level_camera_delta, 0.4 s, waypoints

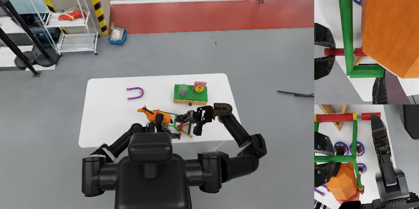R 135 1160 501, -69 71 14, -69 -71 15, 14. L 153 1240 404, 73 68 7, 68 -72 -14, 16. Camera 1280, 0 88 47, 100 0 0

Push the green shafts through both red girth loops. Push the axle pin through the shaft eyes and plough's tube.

R500500500500500500486 L503500510500500500484
